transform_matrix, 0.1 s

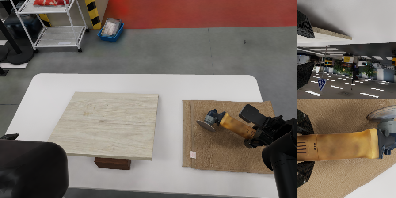R 461 -534 40, 40 10 -91, 78 -56 28, 48. L 350 347 155, 90 -38 -21, 22 -1 98, 50. Camera 17 -207 886, 59 10 -80, 7 -100 -7
right matrix: 0.487 0.776 0.402 0.461 0.820 -0.564 0.095 -0.534 0.301 0.283 -0.911 0.040; gripper: 0.048
left matrix: 0.373 0.222 0.901 0.350 0.925 -0.008 -0.381 0.347 -0.078 0.975 -0.208 0.155; gripper: 0.050

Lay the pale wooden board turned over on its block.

right matrix: 0.511 0.804 0.303 0.460 0.806 -0.571 0.154 -0.534 0.297 0.166 -0.940 0.030; gripper: 0.007
left matrix: 0.374 0.222 0.901 0.350 0.924 -0.008 -0.382 0.347 -0.078 0.975 -0.208 0.155
